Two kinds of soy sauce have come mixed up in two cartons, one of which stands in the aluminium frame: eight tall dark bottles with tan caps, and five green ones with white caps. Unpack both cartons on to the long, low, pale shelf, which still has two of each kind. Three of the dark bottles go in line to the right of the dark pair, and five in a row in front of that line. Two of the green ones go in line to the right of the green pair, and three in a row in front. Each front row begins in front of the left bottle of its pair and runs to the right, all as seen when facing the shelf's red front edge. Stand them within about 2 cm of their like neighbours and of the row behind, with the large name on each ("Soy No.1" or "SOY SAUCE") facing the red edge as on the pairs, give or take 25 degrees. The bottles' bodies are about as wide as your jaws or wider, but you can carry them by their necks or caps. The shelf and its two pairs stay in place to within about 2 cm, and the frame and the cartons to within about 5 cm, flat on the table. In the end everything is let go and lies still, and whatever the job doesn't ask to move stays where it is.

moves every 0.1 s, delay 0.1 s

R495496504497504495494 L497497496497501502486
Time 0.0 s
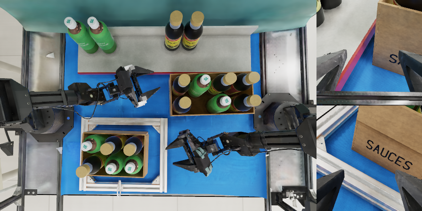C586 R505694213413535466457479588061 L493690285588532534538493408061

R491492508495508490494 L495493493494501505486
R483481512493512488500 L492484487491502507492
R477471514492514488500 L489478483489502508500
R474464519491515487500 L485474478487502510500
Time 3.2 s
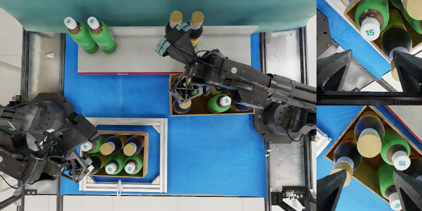C586 R519646277490599512573499568055 L437651226498600500575502434047

R499501504 L503505499
R500504503 L502508500
R500505502 L501509500
R501502502 L501506500
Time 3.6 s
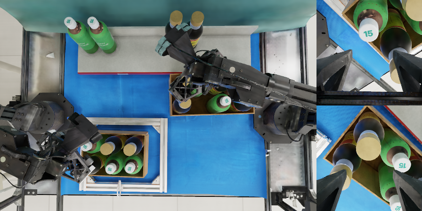C586 R519648277490599512574500568055 L437653225498600500575501434047

R501498502 L501503501
R501496502
R501495502
R501495502
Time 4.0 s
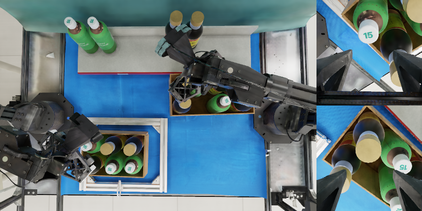C586 R519649277490599512574499567055 L437654225498600500575501434047

R501495502
R501495502
R500495502
R500497501
R500497501
R499497500
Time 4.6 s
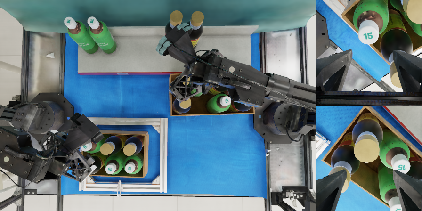C586 R519648278490599512574500567055 L437654225498600501575502434047

hold
hold
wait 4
R498511501
R496522501
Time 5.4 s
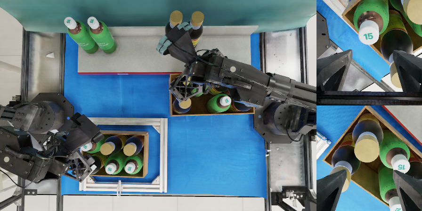C586 R519648278489599512574500567055 L437654225498600501575502434047

R497532501
R498538501
R500538500
R501534500
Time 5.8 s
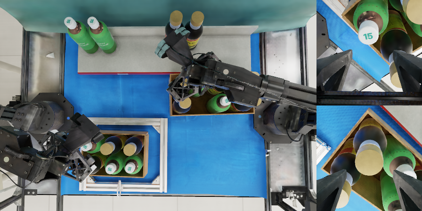C586 R517657279487598513574501567055 L437654225498600501575502434047

R502527500
R502521500
R502516500
R503513499
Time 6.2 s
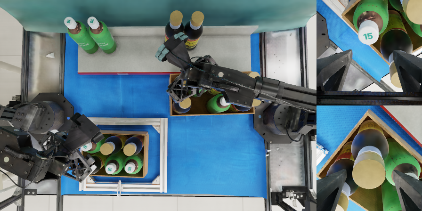C586 R517662279487598513574501567055 L437654225498600501575502434047

R503511499500500497460
R503509500500500497460
R502509499500500498460
R502509499499500498466
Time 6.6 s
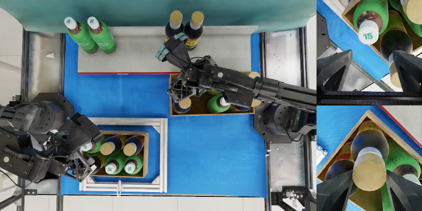C586 R517663279487598513574501567035 L437654225498600501575502434047

R502509499499500498466
R502508499499500497466
R502503499
R502497499
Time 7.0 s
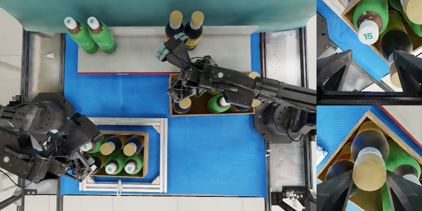C586 R517663279487598513574501567035 L437654225498600501575502434047

R501483499
R500469499
R498452500501507502490
R497442500501513503490
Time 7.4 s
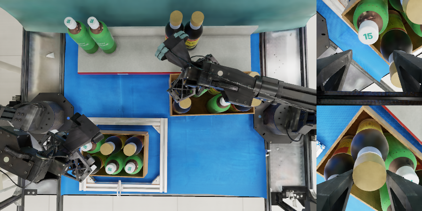C586 R519656278492599512576498564035 L437654225498600501575502434047

R498438501501517502490
R498437499501518502490
R498438498501518502490
R498438497501518502490
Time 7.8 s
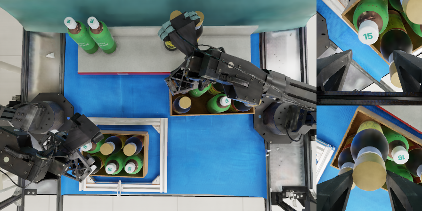C586 R518637279496599515590498544035 L437654225498600501575502434047

R499457497501511502490
R501478498501504502490
R500491498
R499493498
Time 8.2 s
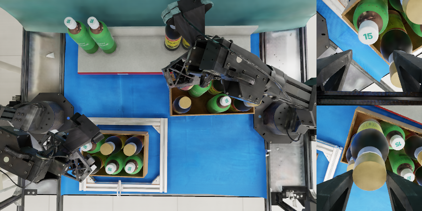C586 R518628279497599515593497536035 L437654225498600501575502434047

R499493498
R499494498
R499495498
R500496498
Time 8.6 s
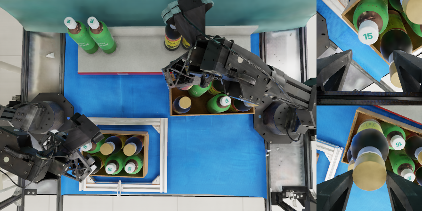C586 R517627279496599516593498536035 L437654225498600501575502434047

R500497499
hold
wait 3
R500498504500505500490 L500499499
R499497507500510500490 L499499500
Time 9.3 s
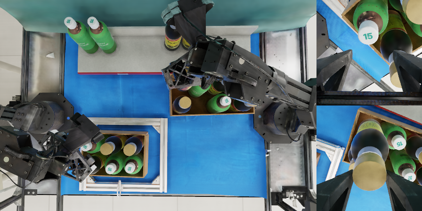C586 R517626279495599516594499535035 L437654225498600501575502434047

R499499515500515500490 L499497500
R500500522500519500490 L499497500
R505501530500522499490 L499496500500500499500
R510502534500524499490 L499495500
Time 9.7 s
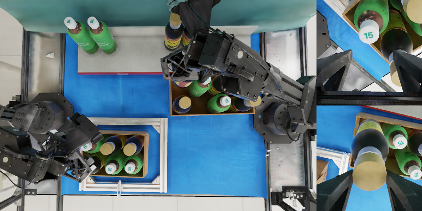C586 R517624282497598517598500518035 L437653225498600501575502434047

R515504535499524499490 L499494500
R518504534499524499490 L499494499
R521506533499524499490 L498494499
R523509530499524499490 L498495500500500498500
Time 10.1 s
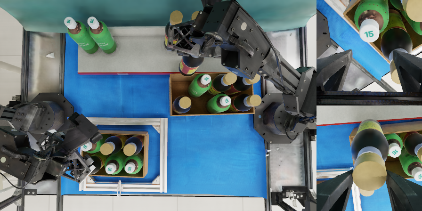C586 R521624293502598517599500489035 L437652225498600501575502434047

R526509525499524499490 L498495500
R530504521500523500490 L498496499
R532505519500523500490 L497497499
R531509520500523500490 L497497499
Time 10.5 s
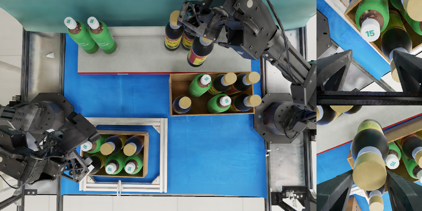C586 R530628302509598515590499457035 L437651226499600501575501434047

R530514520500523500490 L498499499
R528516519500523500490 L498500499
R525519520499524500490 L498502498
R523520520499524499490 L497504499
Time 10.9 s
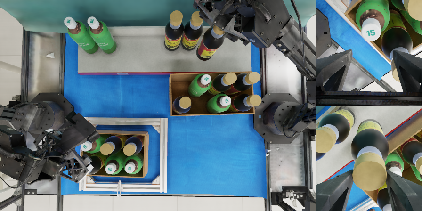C586 R537633309512598513576499435035 L437651226499600501575501434047

R519521521499523499490 L497508499
R516519520499521500490 L496510499
R511514514499515500490 L496509499
R509513512499513499490 L496509499501501501500
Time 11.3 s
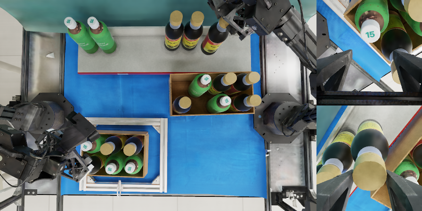C586 R542639316514598510555501416035 L437652226500600501576500434047

R506515510498512498490 L496510499
R505517511498512498490 L497511499
R505516510498510498490 L497510499501501502500
R505515507498507498490 L497510499
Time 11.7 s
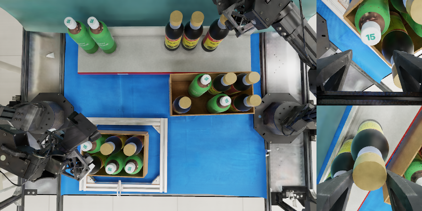C586 R543641319515598509543501410035 L437655226500600501575501434047

R504514506497506498490 L497511499
R504514505497506498490 L497512498
R504514505497506498490 L497513499
R504514505498506498490 L497513499
